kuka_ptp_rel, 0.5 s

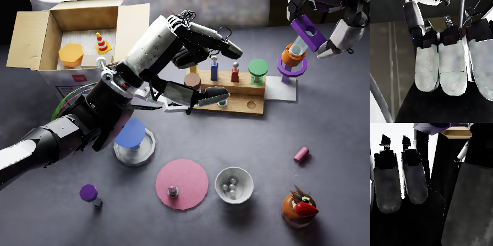R joints -2 -63 89 -119 31 53, 561 -163 216, -21 59 -78, -82 -53 -19, 59, tips 38 113 70, 42 30 76, 22 73 5, 37 71 -9, 48 71 -25. L joints 35 -83 93 12 -70 3, 478 -29 230, -52 -83 19, 71 -30 64, 44, tips 44 -106 72, 44 -37 75, 22 -72 11, 34 -72 -3, 47 -70 -18. Camera 136 -7 712, 47 7 -88, 1 -100 -8

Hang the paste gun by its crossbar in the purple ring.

R: PTP_REL {A1 0.51, A2 -3.23, A3 1.64, A4 -9.75, A5 1.84, A6 0.48}
R: GRIP(45.7)
L: GRIP(49.6)
